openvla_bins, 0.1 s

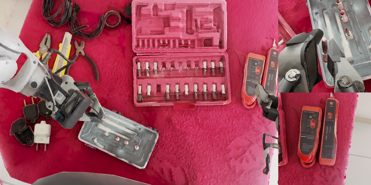R 301 -9 811, 9 -67 74, 99 11 -2, 121. L -86 50 864, 77 48 42, -58 80 15, 4. Camera 956, 0 -20 -98

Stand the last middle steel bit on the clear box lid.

128 128 128 128 128 128 255 126 130 129 124 129 127 0
